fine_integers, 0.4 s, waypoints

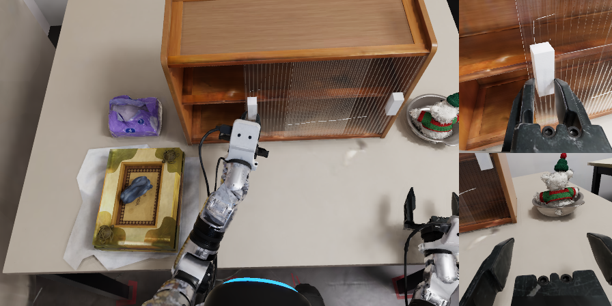R 331 -337 61, 100 -4 -5, -4 -100 -2, 81. L 437 49 154, 99 -12 -11, -13 -99 -10, 20. Camera 2 5 860, 44 10 -89, 11 -99 -6
33072,-33655,6103,22627,-645,21556,8076,43728,4869,15385,23177,-2570,20869,2013

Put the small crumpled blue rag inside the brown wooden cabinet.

33080,-33643,6109,22631,-641,21561,8120,43802,4441,15778,23056,-2581,20947,3324
